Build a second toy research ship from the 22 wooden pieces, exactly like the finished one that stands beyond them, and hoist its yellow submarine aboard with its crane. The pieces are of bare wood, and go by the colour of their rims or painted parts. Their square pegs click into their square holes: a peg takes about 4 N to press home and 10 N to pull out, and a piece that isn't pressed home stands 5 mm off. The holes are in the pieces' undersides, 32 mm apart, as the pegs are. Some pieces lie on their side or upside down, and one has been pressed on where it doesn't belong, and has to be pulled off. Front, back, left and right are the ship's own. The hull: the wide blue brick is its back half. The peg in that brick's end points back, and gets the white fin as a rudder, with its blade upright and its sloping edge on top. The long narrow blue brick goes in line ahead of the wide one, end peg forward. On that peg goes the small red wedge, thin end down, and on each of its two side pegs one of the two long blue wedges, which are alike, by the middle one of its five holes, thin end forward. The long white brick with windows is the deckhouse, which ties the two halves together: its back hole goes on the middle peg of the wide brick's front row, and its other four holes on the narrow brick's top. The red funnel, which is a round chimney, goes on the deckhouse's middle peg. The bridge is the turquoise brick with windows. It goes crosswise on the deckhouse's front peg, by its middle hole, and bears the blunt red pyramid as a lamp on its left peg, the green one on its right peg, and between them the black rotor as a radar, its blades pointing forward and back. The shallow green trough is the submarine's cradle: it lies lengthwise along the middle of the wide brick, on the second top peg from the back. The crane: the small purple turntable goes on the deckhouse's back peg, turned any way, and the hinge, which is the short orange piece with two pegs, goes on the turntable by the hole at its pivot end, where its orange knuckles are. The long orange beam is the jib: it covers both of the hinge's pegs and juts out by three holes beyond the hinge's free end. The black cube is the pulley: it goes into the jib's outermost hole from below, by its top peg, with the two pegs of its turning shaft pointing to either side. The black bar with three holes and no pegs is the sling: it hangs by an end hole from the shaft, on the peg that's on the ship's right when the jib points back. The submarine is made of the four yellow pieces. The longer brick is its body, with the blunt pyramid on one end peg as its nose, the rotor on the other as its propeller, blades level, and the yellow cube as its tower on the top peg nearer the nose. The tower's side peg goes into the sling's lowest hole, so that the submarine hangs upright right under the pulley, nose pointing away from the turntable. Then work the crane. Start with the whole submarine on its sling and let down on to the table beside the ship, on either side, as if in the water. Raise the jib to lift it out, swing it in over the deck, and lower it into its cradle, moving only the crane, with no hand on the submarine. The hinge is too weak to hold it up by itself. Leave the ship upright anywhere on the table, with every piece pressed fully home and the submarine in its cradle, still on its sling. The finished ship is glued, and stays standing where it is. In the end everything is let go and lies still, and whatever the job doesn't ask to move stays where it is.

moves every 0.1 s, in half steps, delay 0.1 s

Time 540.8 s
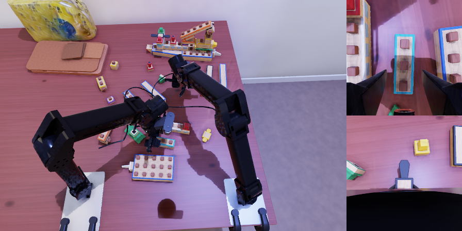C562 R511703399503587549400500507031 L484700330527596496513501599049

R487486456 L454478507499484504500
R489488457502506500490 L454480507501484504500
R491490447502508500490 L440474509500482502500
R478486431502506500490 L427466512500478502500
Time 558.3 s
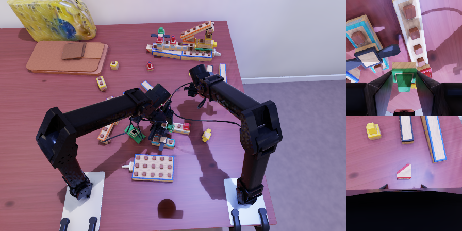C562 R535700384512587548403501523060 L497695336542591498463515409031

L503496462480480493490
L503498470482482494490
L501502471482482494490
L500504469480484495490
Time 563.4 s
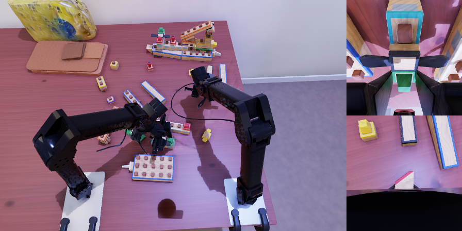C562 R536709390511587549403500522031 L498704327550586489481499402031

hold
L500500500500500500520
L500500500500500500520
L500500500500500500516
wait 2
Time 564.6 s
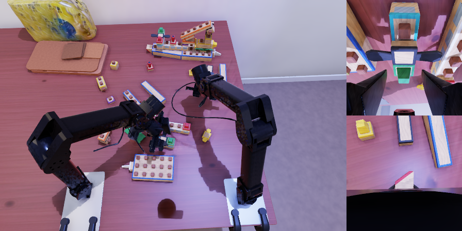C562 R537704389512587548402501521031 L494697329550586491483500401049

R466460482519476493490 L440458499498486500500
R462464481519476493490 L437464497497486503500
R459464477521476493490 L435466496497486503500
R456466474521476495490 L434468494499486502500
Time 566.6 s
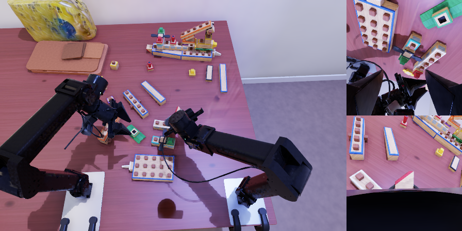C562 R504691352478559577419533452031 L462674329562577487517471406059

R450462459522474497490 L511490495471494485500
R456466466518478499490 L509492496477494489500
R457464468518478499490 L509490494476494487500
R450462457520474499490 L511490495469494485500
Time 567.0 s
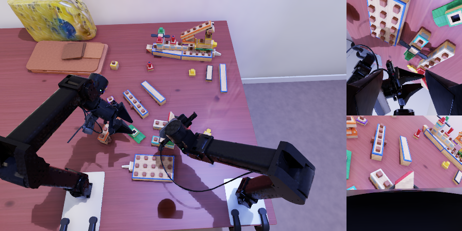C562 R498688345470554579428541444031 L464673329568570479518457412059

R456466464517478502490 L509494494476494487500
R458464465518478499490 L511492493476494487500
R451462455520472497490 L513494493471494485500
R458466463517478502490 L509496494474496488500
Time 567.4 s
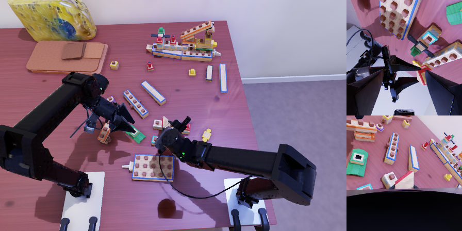C562 R491686337459549577441550437031 L466672329574561471517442421059

R463466466515480502490 L512498491483496490500
R460466465516480500490 L515502488486496493500
R457464461515478502490 L519506487486496493500
R472470478511486503490 L512504491489496497500
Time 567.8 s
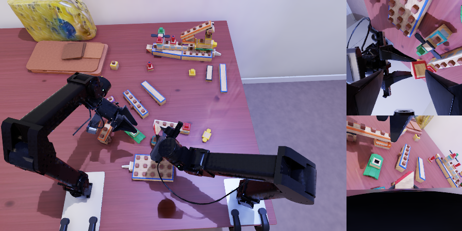C562 R485684330451545575452557434031 L468673328577555468515435425059

R477472481509488504490 L505500495491498498500
R474472478509488504490 L501498496493498498500
R473472476510488506490 L500498494
R477472481508490506490 L501496496
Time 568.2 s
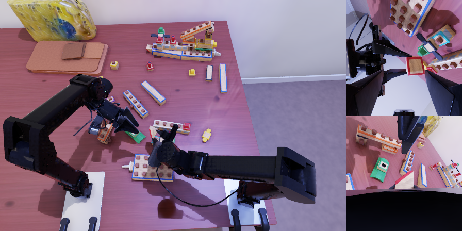C562 R482683327447543573458561433031 L469673328578554468515434427059

R480474485506492507490 L501498496
R480474485506492507490 L501498496
R478474485506490507490
R478472485506490507490
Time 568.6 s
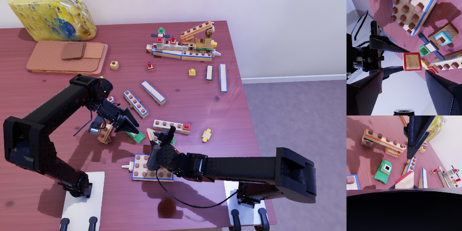C562 R480682325445542572462564433031 L469673328578553467515433428059

R480474486506492507490
R483476490504496509490
R486476493502498510490
R489476497502498510490
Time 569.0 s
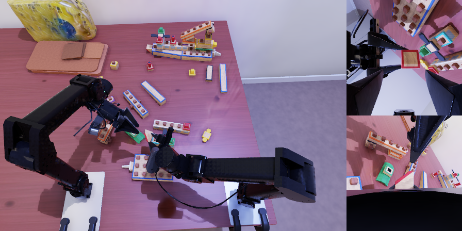C562 R479682324443541571464565433031 L469673327578553467515432428059

R491476496502498508490
R488476495502498508490
R491482496500498508490
R496490499
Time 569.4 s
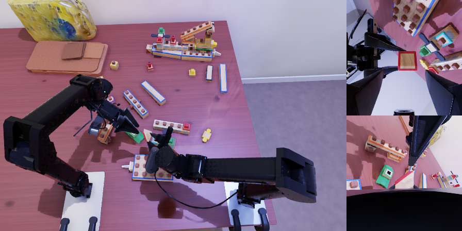C562 R478679323442539571462564433031 L469673327578553467515432428059

R498494499
hold
hold
hold
L513510495
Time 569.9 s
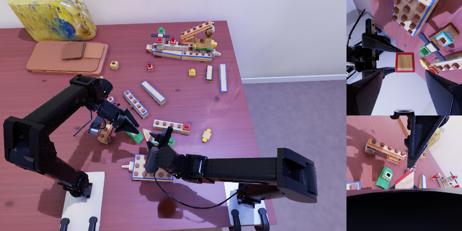C562 R478679323441539571462564433031 L469673327578553467515432428059

L524518490
L525516494
L520514499
L518512498
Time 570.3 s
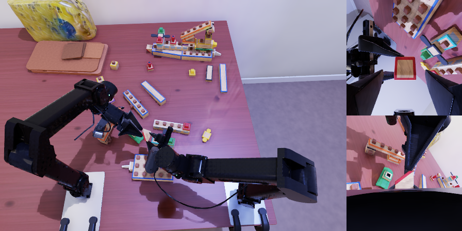C562 R478679323441539571461564433031 L473676325578553467516432429059

L518510498
L516508498
L512506499
L512506499
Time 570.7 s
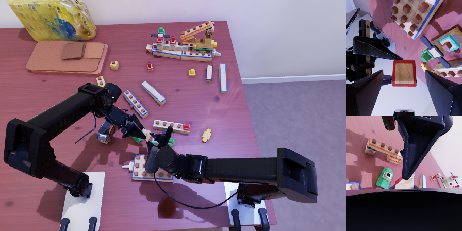C562 R478679323441539571462564433031 L475678324578553467516432429059

L514506499
L514506499
L508502500
L504500501
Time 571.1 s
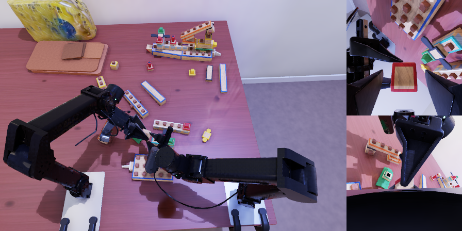C562 R478679323441539571462564433031 L477679324578553467516432429059

L502500501504502499460
L502500501504502499460
L502500501502502500460
L502500501502500500470
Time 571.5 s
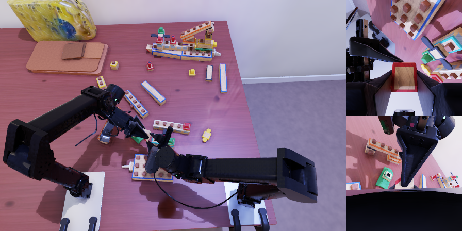C562 R478679323441539571462564433031 L477679324578553467516432429031

L502500501502500500470
L502500501502502500470
hold
hold
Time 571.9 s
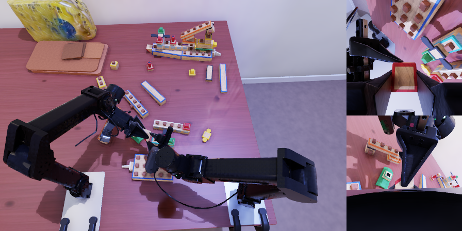C562 R478679323441539571461564433031 L477679324578553467516432428031

hold
hold
R500500498500500500521
R500500498500500500521
R500500498500500500517
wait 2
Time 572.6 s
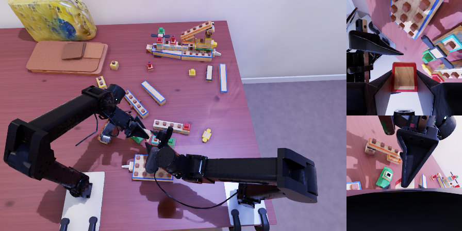C562 R478679323441539571461563433051 L478679324578553466515433427031

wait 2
R514492488 L477498508500490500490
R527486475 L456498515498482500490
R533484467 L438498518498476500490
R535488466 L433498519498474500490
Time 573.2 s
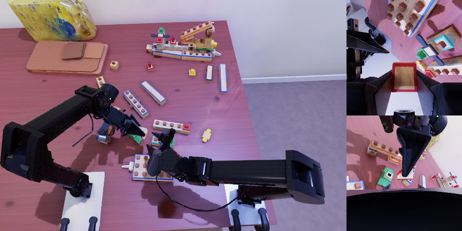C562 R480676319440538570461563433051 L472679327580553473521433429031

R530492478 L450498513500480500490
R506508517492508500510 L448498513500480500490
R486522551484512502510 L438496516499476502490
R483520548484510504506 L447498511499480502490
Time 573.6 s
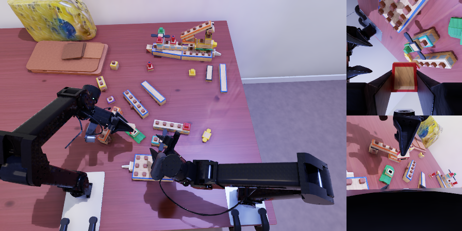C562 R482677320443541571459560431060 L459678332584553489534433435031

R479518547484508508500 L456500507498484500490
R471520555482510509500 L455498509500482500490
R469524564480512509500 L450498513500480500490
R478516543485508508500 L465498507498486500490
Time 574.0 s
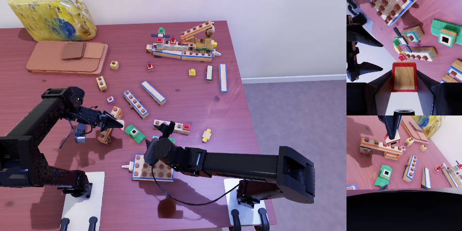C562 R477681331446547570451550428061 L450677335585553501543433439031

R478516545485508508500 L474500503498490500490
R473520554483510506500 L474500504498490500490
R471528565479512507500 L471500507500490500490
R480522544484508504500 L480500503498492500490
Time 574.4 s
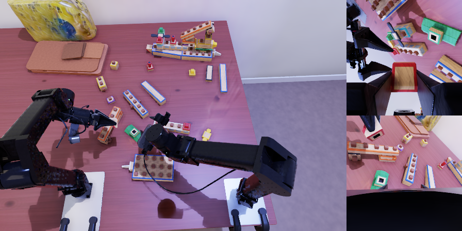C562 R472684341448552568444540427061 L444677336585553507547432443031

R480522542483508504500 L492498500
R474524552481510507500
R475532564479512505500
R484526543484508504500 L499500496
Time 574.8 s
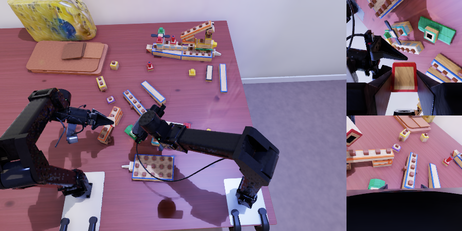C562 R467688352451557566438529428061 L443677337584553508548432444031

R482524542483508504500
R474526552481510505500
R475532564479512505500
R486530543482508502500
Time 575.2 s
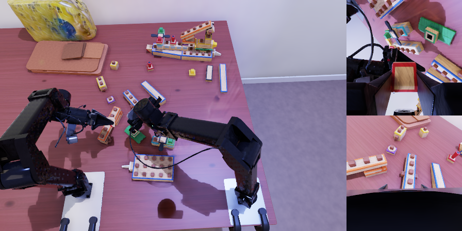C562 R462691362452562563432519429061 L443677337584553508548432445031

R484528541482508502500
R477528549481508505500
R480532552480510503500
R488532542484510502500
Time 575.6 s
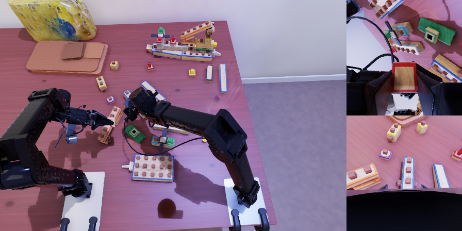C562 R458695372453566558427508432061 L443677336584553508548432445031

R493522520490504501500
R492522517492502500500
R490522519492502500500
R494526518493504498500
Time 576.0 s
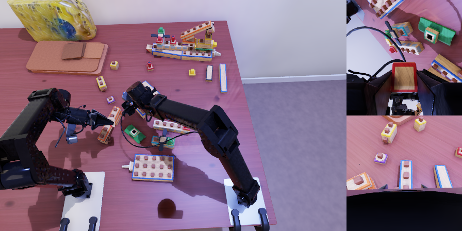C562 R455697376453568556425503434061 L443677336584553508548432445031

R497524513493502498500
R497520511
R497518513496502499500
R497520513
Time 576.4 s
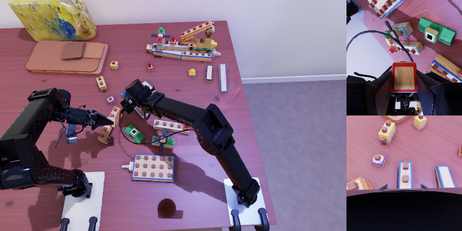C562 R454699378453569555424501435061 L443677336584553508548432445031

R497520511495502497500
R500518508
R503516505
R505514503
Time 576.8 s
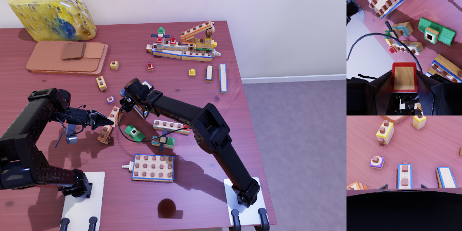C562 R453701380454570555424501435061 L443677336584553508548432445031

R504512501
R502512501
R502512501
R504512501
R504508499
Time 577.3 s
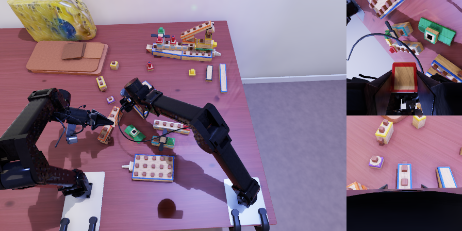C562 R453701380454570554424501435061 L443677336584553508548432445031

R502506500
R502504500
R500504500
hold
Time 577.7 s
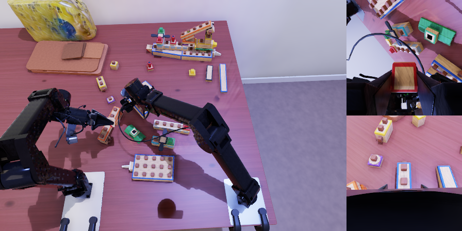C562 R453702380455571554424501435061 L443677336584553508548432445031

hold
hold
hold
R490510511
R484520518
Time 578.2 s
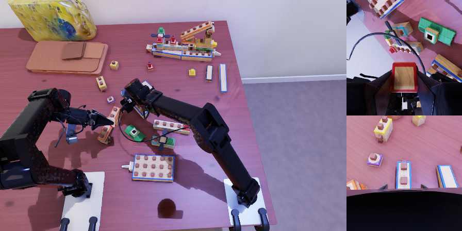C562 R453702380455571554424501435061 L443677336584553508548432445031

R487522516
R491518513
R489512513
R491514513
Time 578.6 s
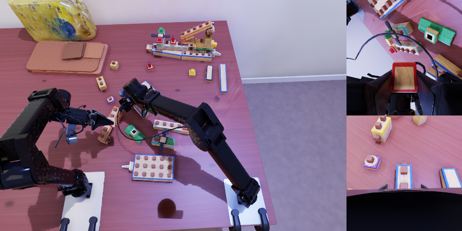C562 R450706384455571554424501435061 L443677336584553508548432445031

R492514508
R493510506
R493508506
R494510508
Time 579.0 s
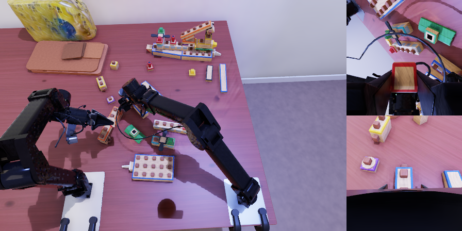C562 R449708385455571554424501435061 L443677336584553508548432445031

R496512507
R499508504
hold
R498500500500500502460
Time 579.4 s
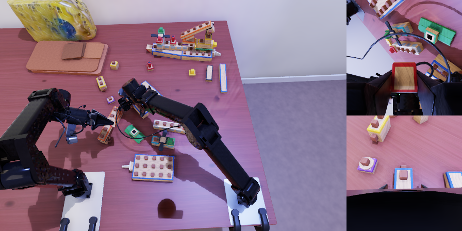C562 R448710386455571554424501435061 L443677336584553508548432445031

R498500500500500502460
R498500500500500500460
R500500500500500500469
R500500500500500500469
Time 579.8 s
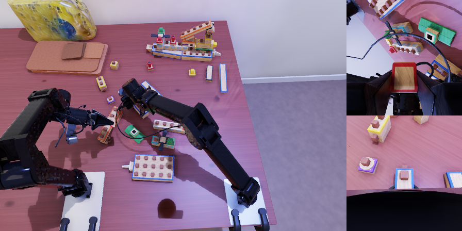C562 R448710386455571554424501435031 L443677336584553508548432445031

R500500500500500500469
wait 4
R500472500 L501490496506502507490
R501444498500498502490 L502482493509506512490
R501428487505484511490 L505470488516508521490
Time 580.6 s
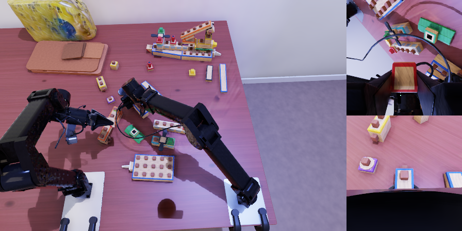C562 R448708386455572553424501435031 L443675336582556508549436441031

R501420479509470520490 L507462486519510526490
R500426469513464526490 L505456486521510528490
R500432461513462528490 L505458486521510528490
R497430455515460527490 L505460486522510530490
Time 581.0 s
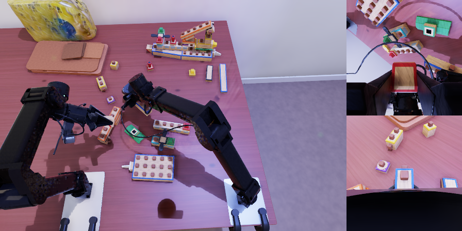C562 R451697380437563545438495422031 L445667333572568511554454429031

R496426453515460527490 L505458486524510529490
R499426455515462527490 L503458489524510529490
R500428452513460528490 L503458489524510529490
R502430450513460528490 L504464484524508529490
